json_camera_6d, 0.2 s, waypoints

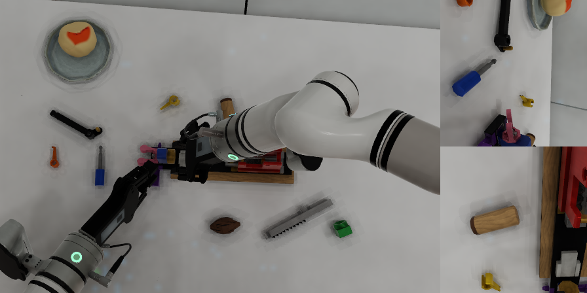R -60 17 865, -50 17 85, -4 97 -22, 34. L -105 41 840, 52 -62 59, 14 -62 -77, 19. Camera 910, 0 -21 -98
{"right": {"position": [-0.060, 0.017, 0.865], "rotation": [0.863, 0.142, 0.484, -0.037, 0.975, -0.220], "gripper": 0.034}, "left": {"position": [-0.105, 0.041, 0.840], "rotation": [-0.845, -0.482, 0.233, 0.138, -0.617, -0.775], "gripper": 0.019}}

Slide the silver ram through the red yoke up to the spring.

{"right": {"position": [-0.034, 0.008, 0.840], "rotation": [0.872, 0.129, 0.472, -0.040, 0.980, -0.195], "gripper": 0.034}, "left": {"position": [-0.092, 0.047, 0.833], "rotation": [-0.833, -0.515, 0.203, 0.219, -0.644, -0.733], "gripper": 0.019}}
